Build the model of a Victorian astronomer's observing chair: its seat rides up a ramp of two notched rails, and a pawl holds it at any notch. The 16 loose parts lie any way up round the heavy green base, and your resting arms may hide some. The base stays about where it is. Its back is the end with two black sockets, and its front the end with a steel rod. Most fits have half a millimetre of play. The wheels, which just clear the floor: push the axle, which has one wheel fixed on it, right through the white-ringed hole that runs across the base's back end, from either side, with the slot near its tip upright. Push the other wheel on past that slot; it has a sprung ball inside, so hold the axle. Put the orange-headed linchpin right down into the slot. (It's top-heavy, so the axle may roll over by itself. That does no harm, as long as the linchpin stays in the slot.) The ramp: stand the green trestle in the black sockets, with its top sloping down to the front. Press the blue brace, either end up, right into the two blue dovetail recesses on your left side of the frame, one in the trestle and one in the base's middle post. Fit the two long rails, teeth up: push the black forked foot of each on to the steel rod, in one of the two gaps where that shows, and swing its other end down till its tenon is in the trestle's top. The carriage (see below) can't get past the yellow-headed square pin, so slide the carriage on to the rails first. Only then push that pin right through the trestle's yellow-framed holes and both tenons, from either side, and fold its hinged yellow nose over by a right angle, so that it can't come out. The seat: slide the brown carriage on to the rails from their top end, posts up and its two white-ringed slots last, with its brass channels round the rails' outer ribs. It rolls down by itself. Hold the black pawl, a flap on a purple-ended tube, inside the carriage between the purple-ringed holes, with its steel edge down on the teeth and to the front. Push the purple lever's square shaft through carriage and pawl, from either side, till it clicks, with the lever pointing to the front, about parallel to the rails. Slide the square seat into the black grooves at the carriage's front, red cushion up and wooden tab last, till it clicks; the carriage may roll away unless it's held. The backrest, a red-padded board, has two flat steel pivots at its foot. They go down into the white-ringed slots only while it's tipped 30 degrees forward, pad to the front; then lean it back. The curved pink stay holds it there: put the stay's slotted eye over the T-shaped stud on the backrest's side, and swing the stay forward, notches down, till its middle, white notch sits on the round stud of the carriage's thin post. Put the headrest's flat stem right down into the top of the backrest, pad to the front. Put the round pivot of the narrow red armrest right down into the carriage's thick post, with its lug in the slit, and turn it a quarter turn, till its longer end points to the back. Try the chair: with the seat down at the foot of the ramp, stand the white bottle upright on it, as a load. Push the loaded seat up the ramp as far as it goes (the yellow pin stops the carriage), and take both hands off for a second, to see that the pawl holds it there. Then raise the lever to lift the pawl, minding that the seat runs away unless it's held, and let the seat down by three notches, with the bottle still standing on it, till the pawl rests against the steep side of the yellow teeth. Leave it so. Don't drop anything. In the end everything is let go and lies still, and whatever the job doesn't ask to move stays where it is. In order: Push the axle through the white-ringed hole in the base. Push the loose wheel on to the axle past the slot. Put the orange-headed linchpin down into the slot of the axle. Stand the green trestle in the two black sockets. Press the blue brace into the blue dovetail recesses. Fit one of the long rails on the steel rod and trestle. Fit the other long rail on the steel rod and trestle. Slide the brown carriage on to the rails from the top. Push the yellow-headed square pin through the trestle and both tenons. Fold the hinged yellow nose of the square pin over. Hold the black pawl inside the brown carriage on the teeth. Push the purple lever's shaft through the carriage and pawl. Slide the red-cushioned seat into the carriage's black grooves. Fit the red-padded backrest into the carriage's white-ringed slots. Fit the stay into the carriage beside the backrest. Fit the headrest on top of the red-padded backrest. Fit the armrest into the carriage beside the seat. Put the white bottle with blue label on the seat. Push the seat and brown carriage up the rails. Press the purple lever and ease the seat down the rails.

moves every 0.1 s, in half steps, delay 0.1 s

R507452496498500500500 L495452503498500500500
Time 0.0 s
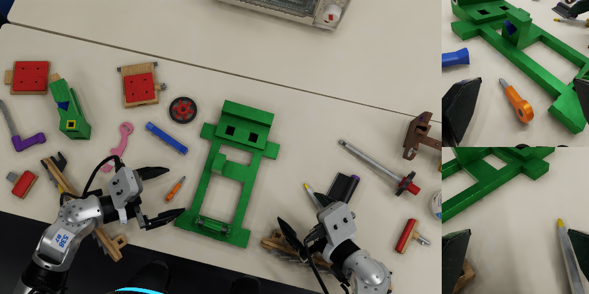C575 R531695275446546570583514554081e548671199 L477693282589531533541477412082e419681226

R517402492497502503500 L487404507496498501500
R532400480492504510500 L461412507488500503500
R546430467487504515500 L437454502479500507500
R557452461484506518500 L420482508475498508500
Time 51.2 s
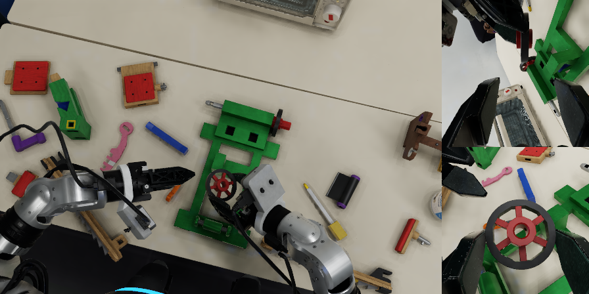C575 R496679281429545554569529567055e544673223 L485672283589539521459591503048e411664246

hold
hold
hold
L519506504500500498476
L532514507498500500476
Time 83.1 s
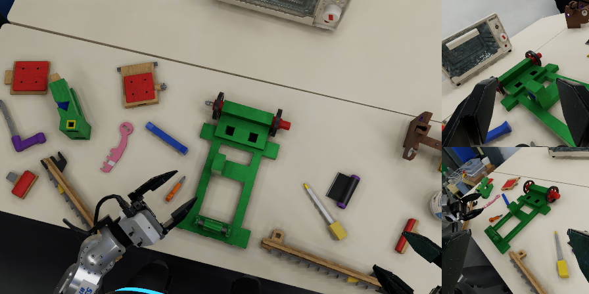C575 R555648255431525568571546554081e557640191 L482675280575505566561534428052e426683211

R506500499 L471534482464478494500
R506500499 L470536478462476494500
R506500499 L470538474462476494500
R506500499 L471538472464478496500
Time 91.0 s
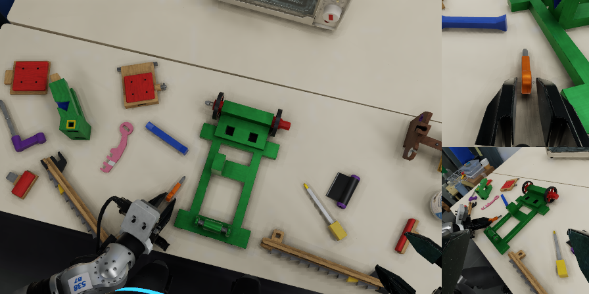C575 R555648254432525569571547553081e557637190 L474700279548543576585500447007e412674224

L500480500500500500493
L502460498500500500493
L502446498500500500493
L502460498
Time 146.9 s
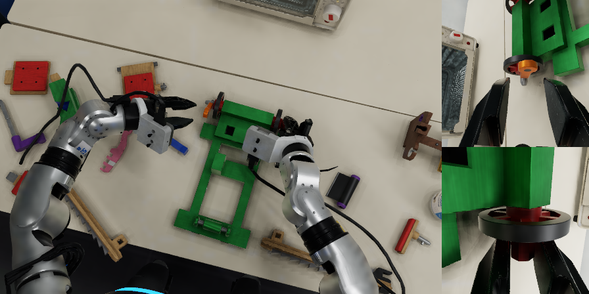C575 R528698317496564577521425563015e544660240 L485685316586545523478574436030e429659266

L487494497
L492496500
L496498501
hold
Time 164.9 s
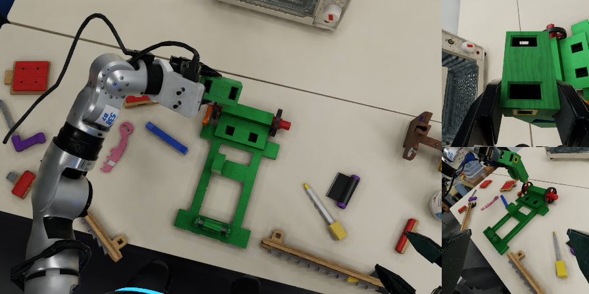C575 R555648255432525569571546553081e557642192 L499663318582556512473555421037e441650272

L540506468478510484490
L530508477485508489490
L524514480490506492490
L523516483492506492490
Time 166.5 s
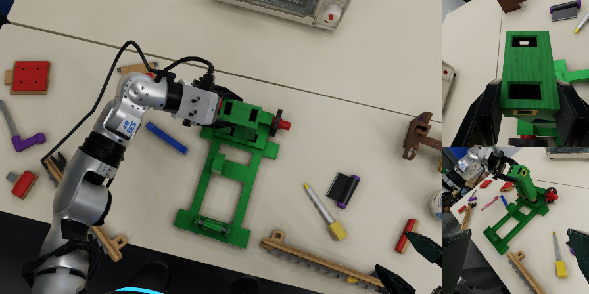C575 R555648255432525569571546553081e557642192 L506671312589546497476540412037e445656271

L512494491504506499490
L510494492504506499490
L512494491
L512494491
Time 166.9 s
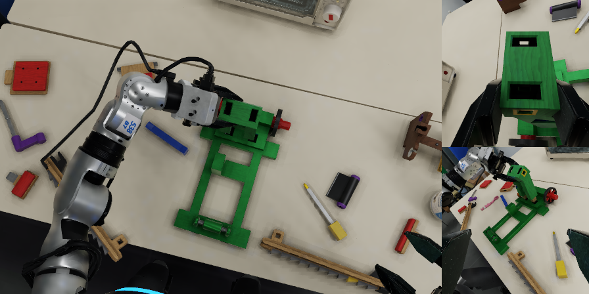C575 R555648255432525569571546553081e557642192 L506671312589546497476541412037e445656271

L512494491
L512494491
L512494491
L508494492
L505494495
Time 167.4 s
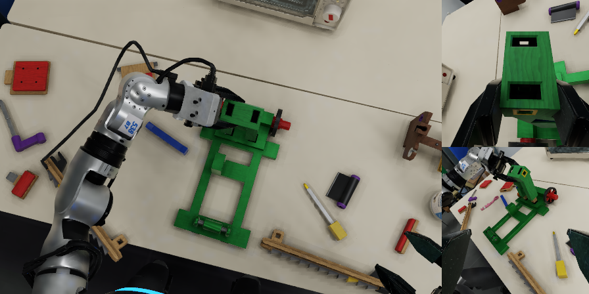C575 R555648255432525569571546553081e557642192 L507671311589546496475541412037e446656271

L505494495
L503496497
L503496497
L503496497
L503496497
L503496497
L503496497
L503494497
L503494497
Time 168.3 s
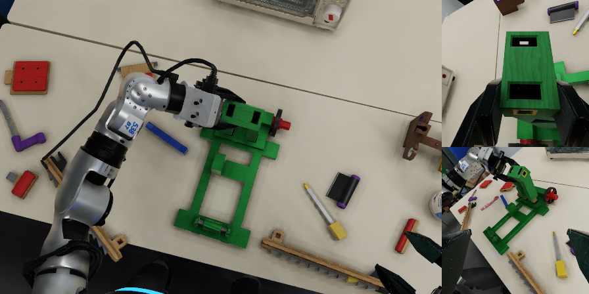C575 R555648255432525569571546553081e557642192 L507671311589546496474541413037e446656271

L502496500
hold
hold
hold
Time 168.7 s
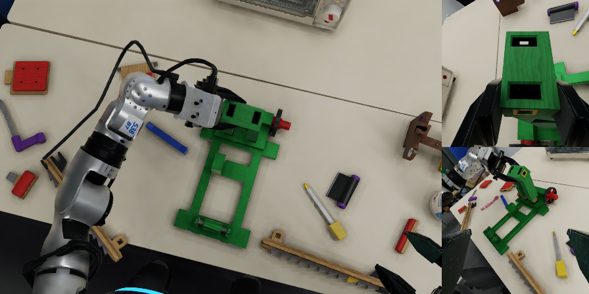C575 R555648255432525569571546553081e557642192 L507671311589546496474542413037e446656271

L502496498
hold
hold
hold
hold
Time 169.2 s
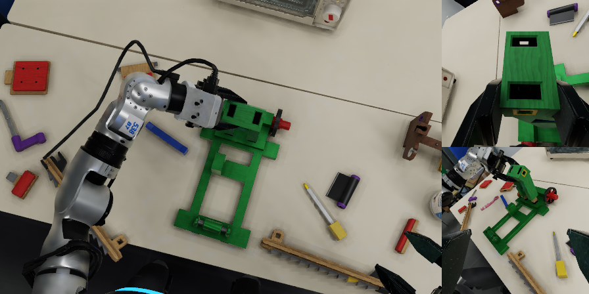C575 R555648255432525569571546553081e557642192 L507670310589546496474542413037e446656271

L500502500
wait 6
L500504500
L500506500
L500510500
L500514500
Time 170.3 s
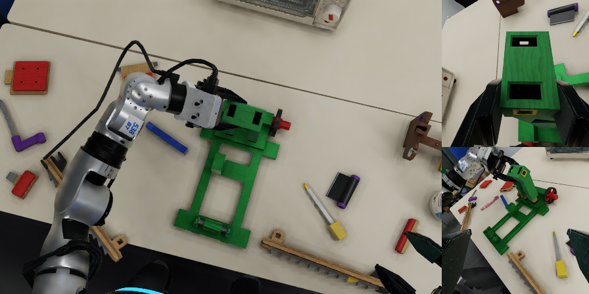C575 R555648255432525569571546553081e557642192 L507670310589546496474542413037e446656271

L500514500
L500516500
L500520500
L500516500
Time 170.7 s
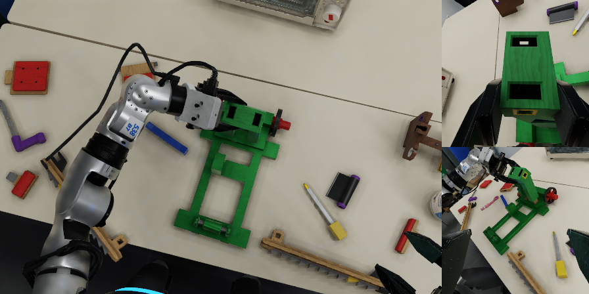C575 R555648255432525569571546553081e557642192 L507672310589545496474542413037e446657271

L500518500
L500518500
L498522498
L498522498499500504490
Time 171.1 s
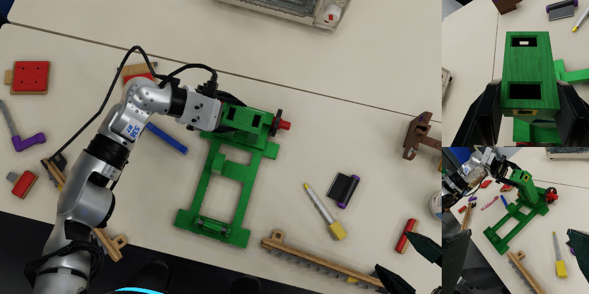C575 R555648255432525569571546553081e557642192 L507675310589545496475542413037e446658270

L495520497497500507490
L493522497495500507490
L493526495496500509490
L491530496494500512490
L491528496494500510490
L491528496494500510490
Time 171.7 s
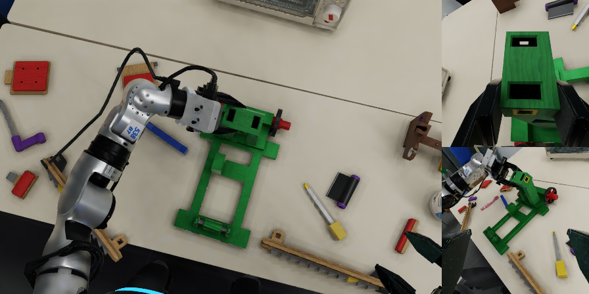C575 R555648255432525569571546553081e557642192 L507675310589545496474543413037e446658270

L491526498494498510490
L500500500500500500490
hold
hold
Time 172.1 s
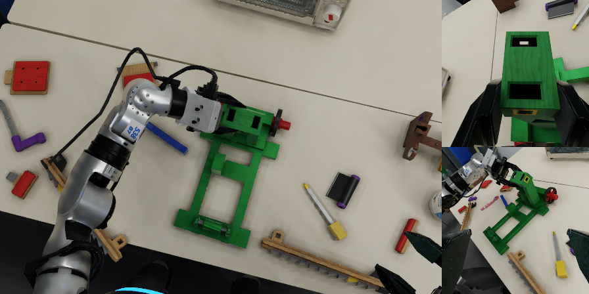C575 R555648255432525569571546553081e557642192 L507675310589545496474542413037e446658270

L498504498
L498504500500500502514
L498504500500500502512
L498504500500500502509
L498504500
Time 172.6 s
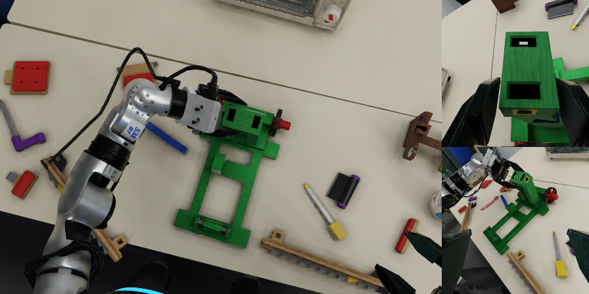C575 R555648255432525569571546553081e557642192 L507675310589545496474543413048e446658270

L498504500
L498504500
hold
hold
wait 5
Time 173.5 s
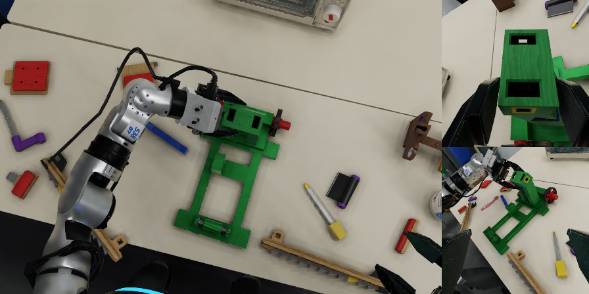C575 R555648255432525569571546553081e557642192 L507676310589546496474542413048e445657270

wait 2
L467476497499504506500
L434454497499506515500
L442442488501510524500
L473444479503512532500
L485466479503512538510
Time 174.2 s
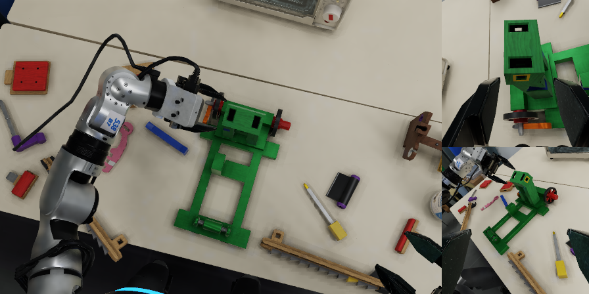C575 R555648255432525569571546553081e557642192 L498668309581558492464539415048e441653271

L478492484502506545510
L469520491502502547506
L464536496505500548500
L461548499505500548500e494476501
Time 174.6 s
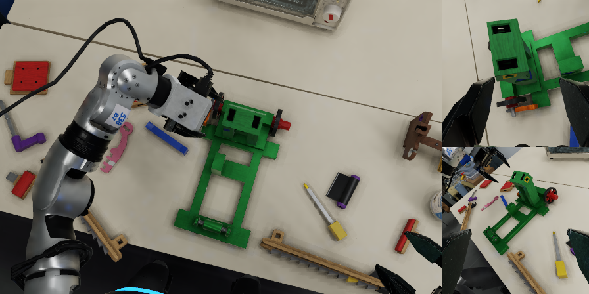C575 R555648255432525569571546553081e557642192 L493669307563577490452529417058e441647273

L457548501506500546500e492476502
L455550500504498544500
L454548498504500544500
L449542503506498546500
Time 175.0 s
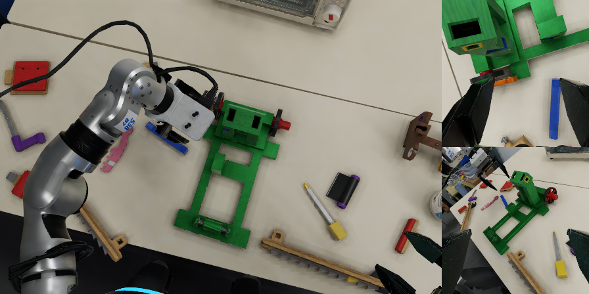C575 R555648255432525569571546553081e557642192 L486678306539592492445516418058e440644273

L448534508508498543500
L461522507507496531500e496480501
L465514508508498525500e494476499
L470514503504498520500
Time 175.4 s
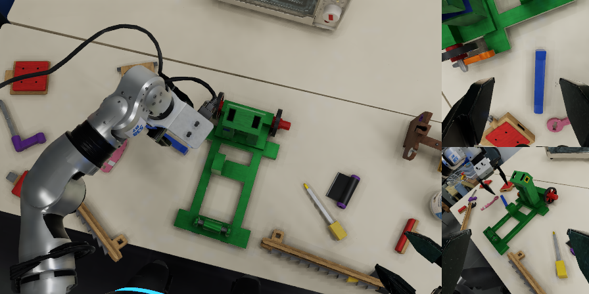C575 R555648255432525569571546553081e557642192 L478683307518598497442508419058e440643273

L474514502502498518500
L479508505504496516500
L479504507503496514500
L485502507504498509500
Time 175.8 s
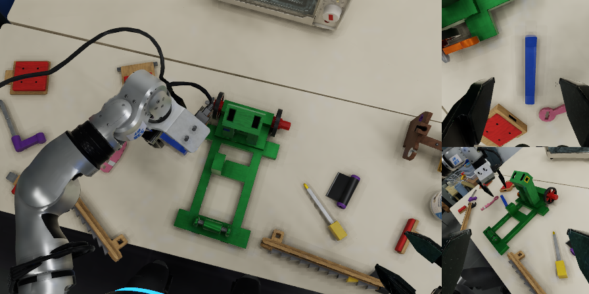C575 R555648255432525569571546553081e557642192 L475686306508600497442502419058e440641273

L487500507504498509500e502478500
L485500507505498511500e502474500
L482504502502496510500
L484506502502496508500
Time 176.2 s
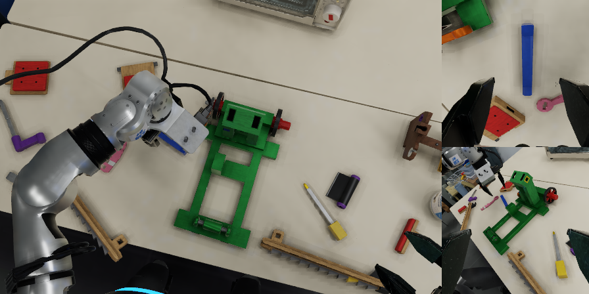C575 R555648255432525569571546553081e557642192 L472687307501600499441500419058e440639273

L493500504
L497496507
L500494508
L500494508
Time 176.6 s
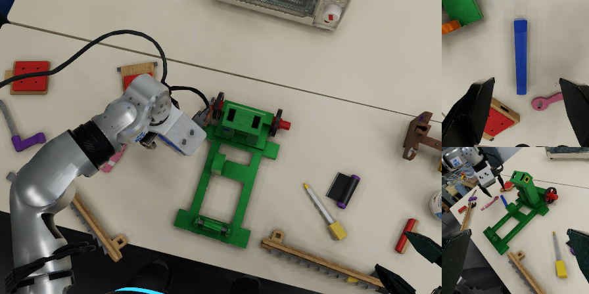C575 R555648255432525569571546553081e557642192 L471687307499600499441499419058e440639273

L499494506
L499492506
L500492508
L498492509
L497494507
L497494507
L497494507
L498494509
L498494509
L498494509
L499494506
L499494506
L499494506
L499494506
L499494506
L499496504
L499496504
L499496504
L499496504
L501496504
L499496504
L499518506502496498479
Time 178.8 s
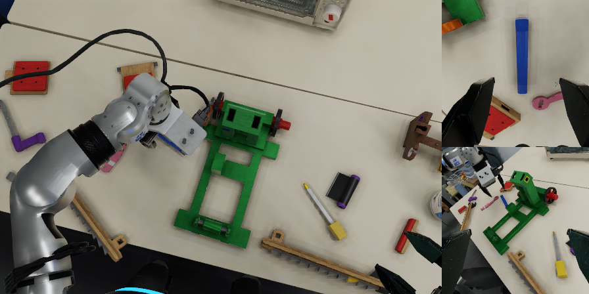C575 R555648255432525569571546553081e557642192 L471687307499600499442499419058e440639273

L500536508501496496479
L496546509500494498489
L496534509
L495528507
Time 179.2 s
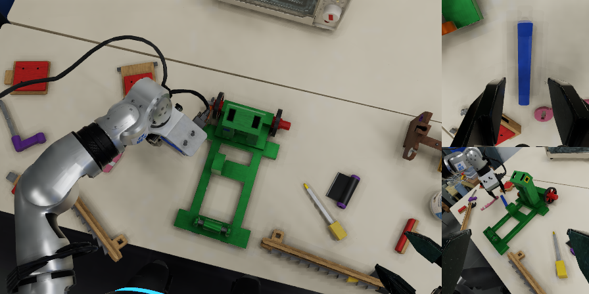C575 R555648255432525569571546553081e557642192 L472694307501600498443499418037e440642273

L495524507
L495522505
L497520505
L495516503
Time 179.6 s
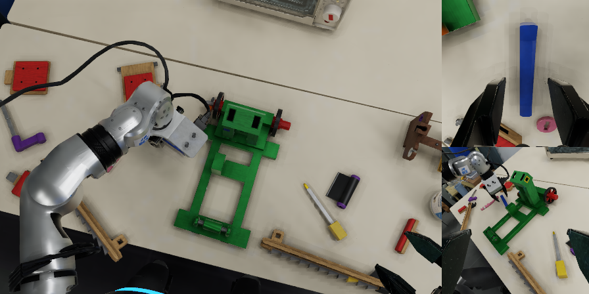C575 R555648255432525569571546553081e557642192 L472698308501600498443499418037e441644273

L495516503e502498500
L495516505e502498500
L497514503
L501506504
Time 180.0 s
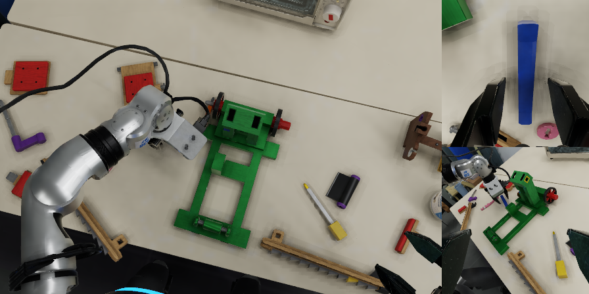C575 R555648255432525569571546553081e557642192 L471701308500600499443499418037e442644273

hold
hold
hold
hold
hold
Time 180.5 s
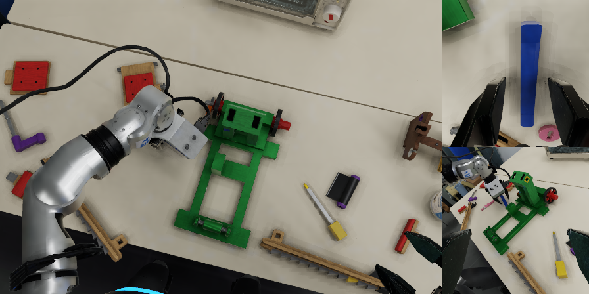C575 R555648255432525569571546553081e557642192 L471701308501600499443500418037e442644273

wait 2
L498502498
L498504498
L498504498
hold
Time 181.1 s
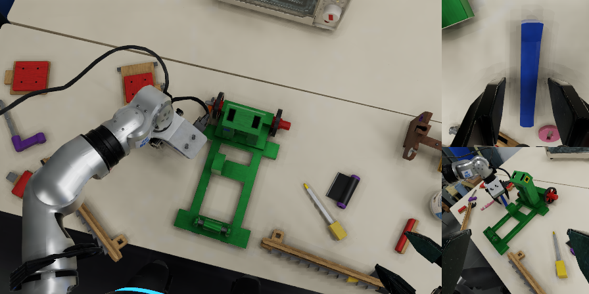C575 R555648255432525569571546553081e557642192 L471701308501600499444500417037e442645273

hold
hold
L498502500500500500462
L500500500500500500462
L500490500500500500478
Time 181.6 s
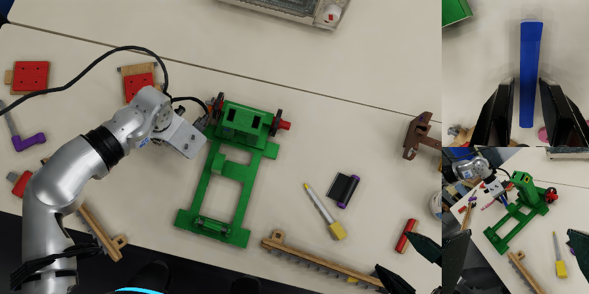C575 R555648255432525569571546553081e557642192 L471702308501600499444500417013e442644273

L500480500500500500487
L502458500500500500487
L502442502502500500487
L504456501
